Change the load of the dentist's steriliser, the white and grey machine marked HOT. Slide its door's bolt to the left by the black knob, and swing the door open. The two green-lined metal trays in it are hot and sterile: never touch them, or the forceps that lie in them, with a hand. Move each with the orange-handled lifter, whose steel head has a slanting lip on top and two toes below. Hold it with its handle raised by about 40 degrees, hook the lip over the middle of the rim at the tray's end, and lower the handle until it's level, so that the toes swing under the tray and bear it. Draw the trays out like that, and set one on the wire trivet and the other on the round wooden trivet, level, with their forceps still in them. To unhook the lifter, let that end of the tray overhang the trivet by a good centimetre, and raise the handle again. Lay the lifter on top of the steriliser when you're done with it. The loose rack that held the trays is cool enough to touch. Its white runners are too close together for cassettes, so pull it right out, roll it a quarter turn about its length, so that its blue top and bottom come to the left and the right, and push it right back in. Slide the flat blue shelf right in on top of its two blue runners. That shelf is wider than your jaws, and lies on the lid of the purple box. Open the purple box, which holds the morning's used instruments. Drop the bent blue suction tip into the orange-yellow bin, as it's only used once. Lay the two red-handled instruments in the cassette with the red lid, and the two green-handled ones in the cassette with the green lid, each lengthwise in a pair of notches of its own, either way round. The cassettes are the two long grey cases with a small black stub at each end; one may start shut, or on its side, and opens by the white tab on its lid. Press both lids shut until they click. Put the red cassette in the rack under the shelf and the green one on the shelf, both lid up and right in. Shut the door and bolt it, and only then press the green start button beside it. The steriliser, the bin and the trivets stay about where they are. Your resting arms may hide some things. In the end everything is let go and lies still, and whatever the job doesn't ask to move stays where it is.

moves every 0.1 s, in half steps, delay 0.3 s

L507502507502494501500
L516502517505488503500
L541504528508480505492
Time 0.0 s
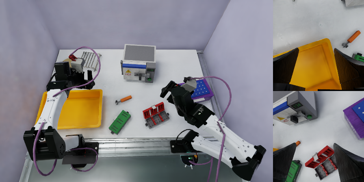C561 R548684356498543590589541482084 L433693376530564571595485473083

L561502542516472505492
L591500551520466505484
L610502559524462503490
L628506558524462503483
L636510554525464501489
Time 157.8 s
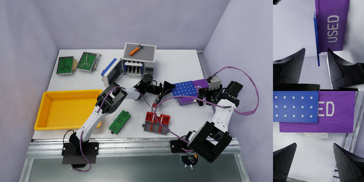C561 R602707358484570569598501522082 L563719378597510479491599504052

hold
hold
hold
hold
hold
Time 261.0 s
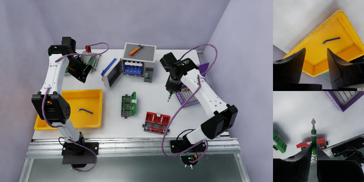C561 R548688356519593530592494461010 L425689378518595524578501438050

R340554537517478496492
R340560542517480499492
R344564542519482500492
R350566541519484500492
R369558537516486501492
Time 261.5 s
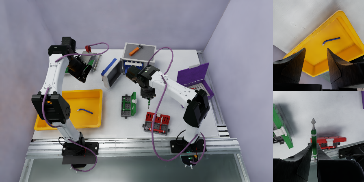C561 R516704354522593530597481488010 L425689378518595524578501438050

R385550534515488502492
R412532532516494505492
R416538533514496508492
R431540528511500509492
R438540525509502512492
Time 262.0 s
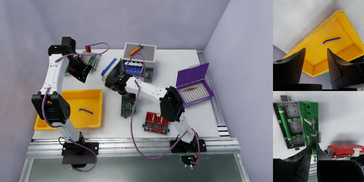C561 R498715356524591534597475499010 L425689378518595524578501438050

R440540524508502517492
R440540524508502517492
R440540524508502517492
R440540524508504517492
R440540524507504519492
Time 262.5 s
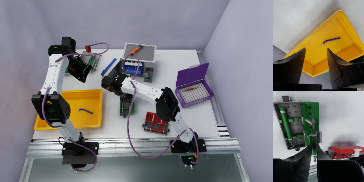C561 R496715357527589536596471501010 L425689378518595524578501438050

R440540524509504520492
R440540524509502520492
R440540524509502520492
R440540524509504520492
R440540524509504520492
R440540524509502520492
R500500500500500500492
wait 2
R493500503
R488500504
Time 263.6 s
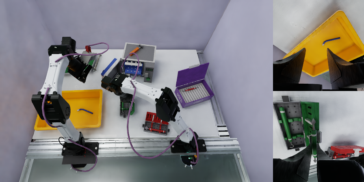C561 R496715357528589535595470501010 L425689378518595524578501438050

R488500504
R488498504
R487484506504500509492
R487470506508500514492
R475458510511500523492
R463444515515500533492
R434442527519500545492
R416444537522500551492
R429454531519500542492
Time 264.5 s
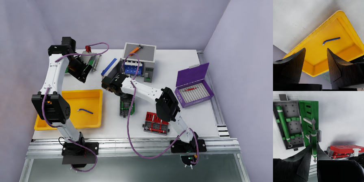C561 R496715356526590536596472501010 L425689378518595524578501438050

R448462524515500533492
R472462515512500522492
R485462509509500515492
R494462506508500510492
R500460504508500510492
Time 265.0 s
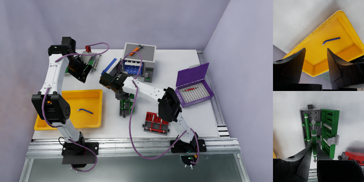C561 R485713361508591542600491500010 L425689378518595524578501438050

R500460504507500507492
R500460504507500507492
R500462504507500507492
R501470503506500506492
R501480503
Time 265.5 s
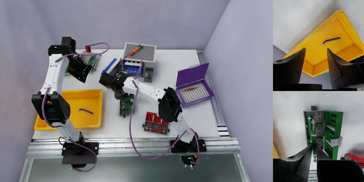C561 R484713361505590543600494500010 L425689378518595524578501438050

R501494503
R501506503
R501508503
R501508503
R501508503
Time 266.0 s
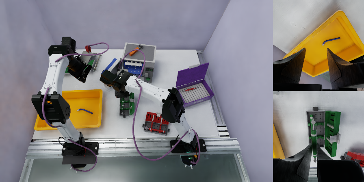C561 R483707361501589545600498500010 L425689378518595524578501438050

R501508503
R501508503
R501508503
R501508503
R499508502
R500508500
R500508500
R500514500499500494492
R502522501497500493492
R503536499495500490492
R506542499493500489492
R508554498491500485492
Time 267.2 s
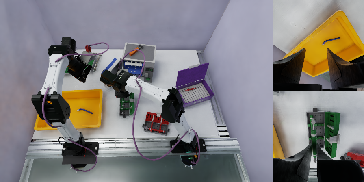C561 R484708362502589545600498500010 L425689378518595524578501438050

R510564499490500482492
R513568498489500479492
R513568498489500479492
R513552498490500482492
R513540498492500486492
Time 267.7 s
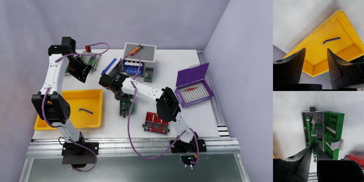C561 R484720361511591541599488500010 L425689378518595524578501438050

R510524499495500490492
R508516498495498492492
R508508498497498493492
R507502500497498493492
R506500499
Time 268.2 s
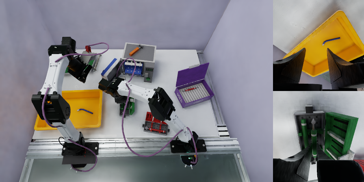C561 R485729361518591537598481501010 L425689378518595524578501438050

R507498500
R509498496
R511498497
R508498498
R506500499
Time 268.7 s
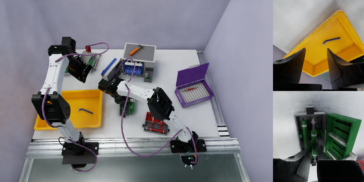C561 R485730361518591537598480501010 L425689378518595524578501438050

R503500499
hold
hold
R502504501
R502508501500502500492
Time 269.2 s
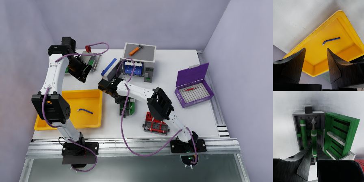C561 R485729361519591536598478502010 L425689378518595524578501438050

R503514499498502499492
R507520497496502495492
R507522497496502495492
R507522497
R503512499
R501508498
R501506498
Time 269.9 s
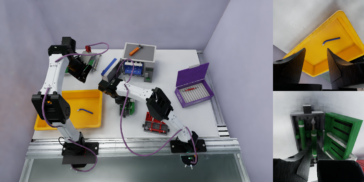C561 R486731361522591535597476503010 L425689378518595524578501438050

R501506498
R501506498
R501506498
R501506498
R501506498
R501506498
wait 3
R500502500499502502514
